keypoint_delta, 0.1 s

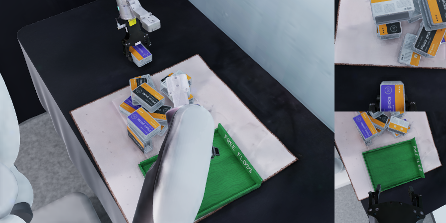R 61 727 437, 11 91 39, 98 -17 14, 69. L -93 894 945, 16 96 -21, -81 0 -59, 58. Camera 932, 0 79 61, 100 0 0

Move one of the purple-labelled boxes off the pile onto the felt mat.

R500500500500499500500499500 L499513499533499525467500476
